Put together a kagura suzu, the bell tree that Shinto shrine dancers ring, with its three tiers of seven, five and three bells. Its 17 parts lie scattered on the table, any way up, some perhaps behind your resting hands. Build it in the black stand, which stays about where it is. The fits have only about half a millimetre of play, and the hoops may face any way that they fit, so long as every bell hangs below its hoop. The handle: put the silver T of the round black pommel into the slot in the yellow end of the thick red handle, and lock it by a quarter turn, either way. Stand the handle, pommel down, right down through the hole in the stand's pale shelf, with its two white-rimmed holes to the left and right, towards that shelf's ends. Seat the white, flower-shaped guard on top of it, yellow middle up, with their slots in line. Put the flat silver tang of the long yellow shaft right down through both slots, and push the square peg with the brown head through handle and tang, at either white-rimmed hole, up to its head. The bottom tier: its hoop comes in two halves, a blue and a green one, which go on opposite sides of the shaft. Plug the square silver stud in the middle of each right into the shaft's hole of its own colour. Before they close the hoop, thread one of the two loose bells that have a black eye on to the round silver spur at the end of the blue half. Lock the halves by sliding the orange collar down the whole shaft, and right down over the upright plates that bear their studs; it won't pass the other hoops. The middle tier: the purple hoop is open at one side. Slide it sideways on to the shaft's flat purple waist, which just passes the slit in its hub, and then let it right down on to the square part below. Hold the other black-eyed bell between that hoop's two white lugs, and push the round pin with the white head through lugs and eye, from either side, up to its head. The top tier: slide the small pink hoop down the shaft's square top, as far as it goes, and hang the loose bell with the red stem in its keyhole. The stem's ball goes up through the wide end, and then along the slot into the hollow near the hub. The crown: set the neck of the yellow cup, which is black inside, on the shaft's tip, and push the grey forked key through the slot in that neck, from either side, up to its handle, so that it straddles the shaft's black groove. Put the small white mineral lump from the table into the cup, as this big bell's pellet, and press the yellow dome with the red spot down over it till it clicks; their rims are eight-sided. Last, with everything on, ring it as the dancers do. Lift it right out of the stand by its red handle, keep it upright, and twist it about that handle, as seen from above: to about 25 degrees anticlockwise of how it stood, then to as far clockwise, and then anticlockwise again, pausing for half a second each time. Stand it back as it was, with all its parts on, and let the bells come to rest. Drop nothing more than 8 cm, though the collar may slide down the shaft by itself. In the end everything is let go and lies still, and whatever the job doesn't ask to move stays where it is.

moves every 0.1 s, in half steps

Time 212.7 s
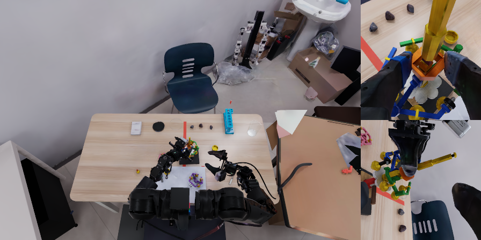C558 R527761352411508545511408538080e581731283 L509773377562543566574494433032e447745299

L491516496497498490490
L491512496499500487490
L492514495498500489490
L495516496
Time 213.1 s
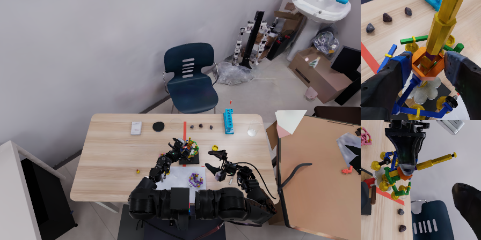C558 R527761352411508545511408538080e581731283 L509774377565538566574489433032e447745298

L498514497
L498514497
L498512497
L500508496
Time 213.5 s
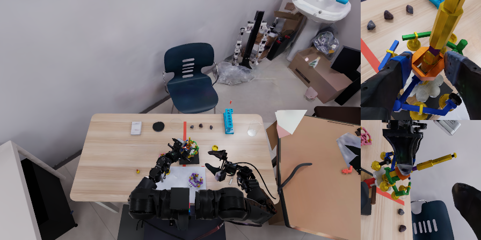C558 R527761352411508545511408538080e581731283 L508775377565538566574489434032e447745298

L500506496
L500506496
L500506496
L500506496
L499506498
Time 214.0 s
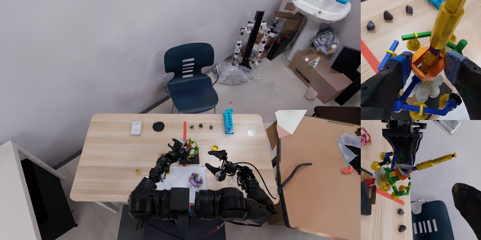C558 R527761352411508545511408538080e581731283 L508775377565538566574488434032e447745298

L499504498
hold
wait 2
L497498499
L494494501498498501490
